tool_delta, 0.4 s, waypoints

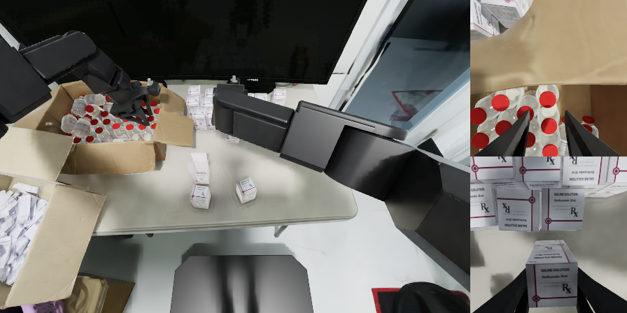R -8 504 388, 2 97 25, 99 1 -10, 40. L -264 484 409, 31 95 -1, -2 -1 -100, 38. Base. Camera 591, 0 87 49, 100 0 0

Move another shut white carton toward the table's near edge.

R499503498500501499496 L500500500 B500500500
